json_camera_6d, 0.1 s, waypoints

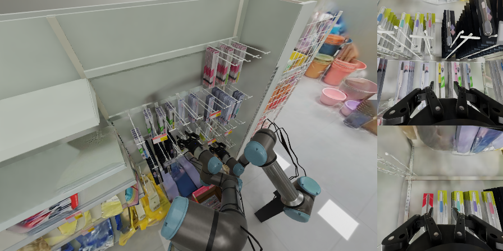R 193 147 1236, -49 -52 70, -87 37 -33, 59. L -42 60 952, -58 -47 66, -81 44 -39, 59. Camera 1690, 0 -67 -74
{"right": {"position": [0.193, 0.147, 1.236], "rotation": [0.087, 0.771, 0.630, -0.868, 0.370, -0.333], "gripper": 0.059}, "left": {"position": [-0.042, 0.060, 0.952], "rotation": [0.106, 0.764, 0.637, -0.808, 0.439, -0.392], "gripper": 0.059}}

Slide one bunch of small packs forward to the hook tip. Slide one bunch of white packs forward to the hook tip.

{"right": {"position": [0.182, 0.134, 1.249], "rotation": [0.089, 0.774, 0.627, -0.868, 0.369, -0.333], "gripper": 0.060}, "left": {"position": [-0.057, 0.044, 0.968], "rotation": [0.105, 0.766, 0.635, -0.810, 0.436, -0.392], "gripper": 0.060}}
